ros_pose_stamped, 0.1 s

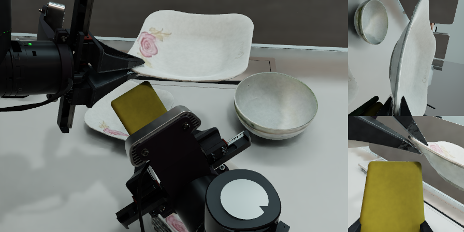R 284 19 232, 84 53 -7, 53 -80 27, 47. L 342 53 295, 53 -77 -36, 26 -25 93, 7. Camera -25 -28 609, 67 5 -74, 8 -100 0
right_pose: {position: {x: 0.2840, y: 0.0189, z: 0.2325}, orientation: {x: -0.669, y: -0.299, z: -0.674, w: 0.097}}
right_gripper: {position: 0.0469}
left_pose: {position: {x: 0.3420, y: 0.0525, z: 0.2952}, orientation: {x: 0.778, y: 0.270, z: 0.149, w: 0.548}}
left_gripper: {position: 0.0073}

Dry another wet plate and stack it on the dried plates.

right_pose: {position: {x: 0.2661, y: -0.0039, z: 0.2326}, orientation: {x: -0.686, y: -0.334, z: -0.632, w: 0.133}}
right_gripper: {position: 0.0024}
left_pose: {position: {x: 0.3483, y: 0.0501, z: 0.2866}, orientation: {x: 0.774, y: 0.276, z: 0.217, w: 0.527}}
left_gripper: {position: 0.0000}
